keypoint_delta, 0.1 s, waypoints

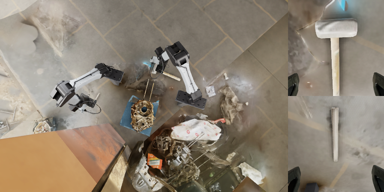R -460 1406 137, 5 99 9, -89 0 45, 98. L 148 1395 430, -4 100 0, 39 2 92, 98. Camera 1542, 0 99 12, 100 0 0

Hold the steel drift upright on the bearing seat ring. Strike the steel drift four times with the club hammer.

R499500501506499497498501499 L503506498507501500505499492
